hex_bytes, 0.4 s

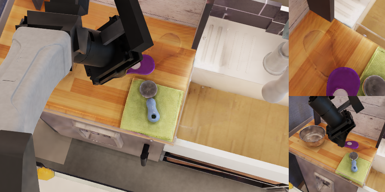R -51 717 238, 58 80 15, 31 -4 -95, 23. Camera 769, 0 97 25, 100 0 0

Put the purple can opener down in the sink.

7F08028138067F17F2FFF
